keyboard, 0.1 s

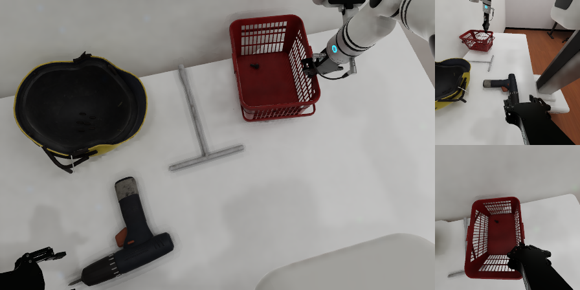R 212 694 453, -14 96 25, 99 11 11, 2. L -268 662 26, 57 79 24, 39 0 -92, 62. Camera 821, 0 93 37, 100 0 0

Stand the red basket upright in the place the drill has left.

R> r4 x2
